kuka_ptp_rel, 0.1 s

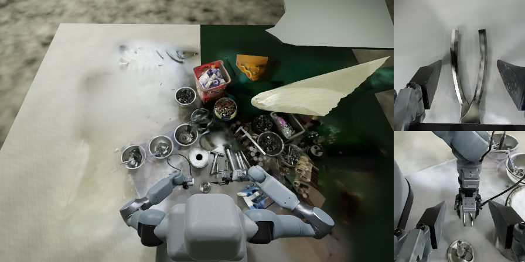R joints -64 20 -1 120 30 -4 -47, 258 -68 352, 1 85 -53, 100 0 1, 50. L joints 54 -56 23 -87 26 32 51, 274 96 11, 0 -24 -97, -100 0 0, 61. Camera 60 46 1557, 41 -1 -91, -1 -100 1

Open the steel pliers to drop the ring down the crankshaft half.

R: GRIP(50.3)
L: PTP_REL {A1 -0.06, A2 0.76, A3 -0.13, A4 -1.66, A5 -0.05, A6 0.83, A7 0.68}
L: GRIP(61.8)
